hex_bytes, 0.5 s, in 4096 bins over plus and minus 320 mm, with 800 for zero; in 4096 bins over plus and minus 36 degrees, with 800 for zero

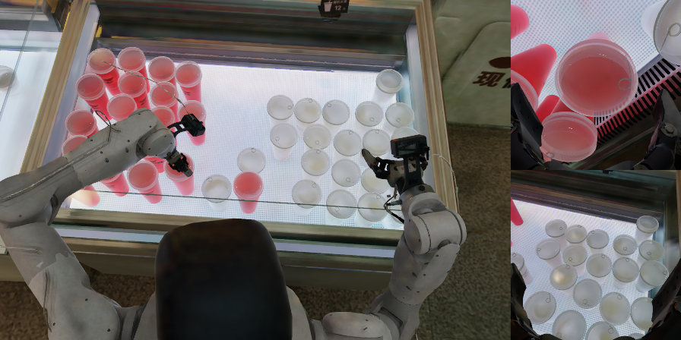R 330 881 443, -18 25 95, 98 -2 19, 126. L -213 1117 502, 14 98 13, 66 1 -75, 112. Camera 1331, 1 92 39, 100 -1 0

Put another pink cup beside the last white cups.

8008008008008008000007D280190A7F98097F263D
